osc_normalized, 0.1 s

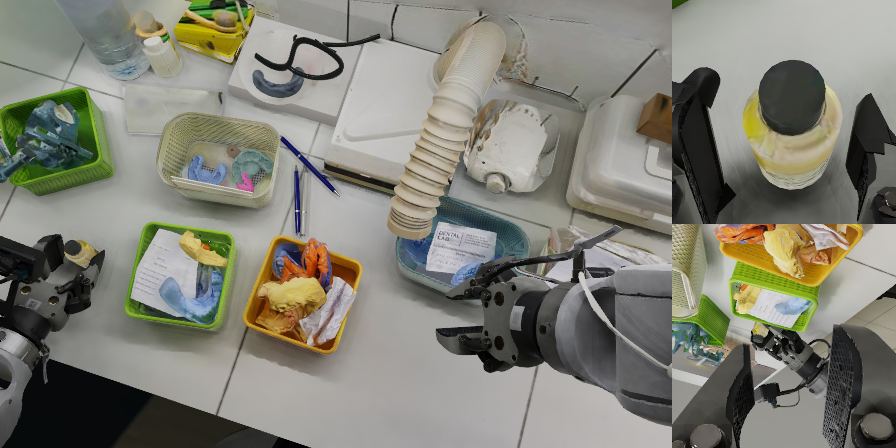R 317 -51 243, 7 47 -88, -95 -25 -21, 29. L 302 441 33, 91 -6 -41, -7 -100 -2, 48. Camera 210 48 891, 25 7 -97, 26 -97 0

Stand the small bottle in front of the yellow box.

[0.000, 0.000, -0.002, 0.000, 0.000, 0.000, 0.50, 0.001, 0.004, 0.023, 0.000, 0.095, 0.033, 0.21]
